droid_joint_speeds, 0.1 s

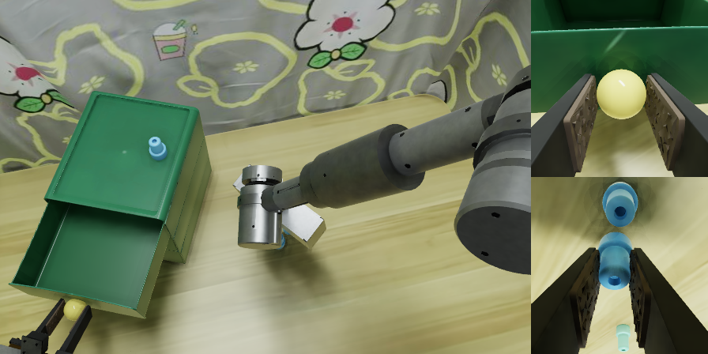R joints 23 119 -53 -59 -33 -41 127, 454 -52 65, 15 -20 -97, 79 61 0, 18. L joints 130 97 -62 -128 8 16 -7, 333 302 196, 81 -40 -42, -44 -90 0, 31. Camera 132 64 897, 45 -10 -89, -22 -98 0

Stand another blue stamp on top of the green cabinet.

[0.05, -0.11, 0.10, -0.05, -0.12, -0.04, 0.05, 0.88, 0.00, 0.00, 0.00, 0.00, 0.00, 0.00, 0.00, 0.74]
